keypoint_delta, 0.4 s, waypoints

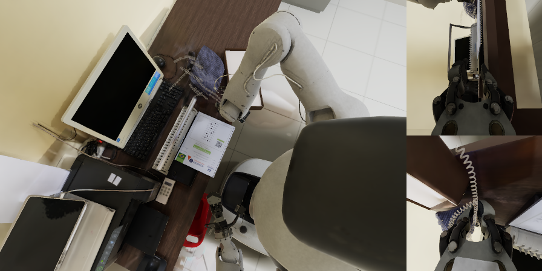R 92 933 404, -9 89 44, -59 31 -75, 8. L 38 921 -44, -27 0 96, -1 100 0, 26. Camera 960, 0 97 25, 100 0 0

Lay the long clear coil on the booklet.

R508485445496503494505498506 L500500500500505500500496500
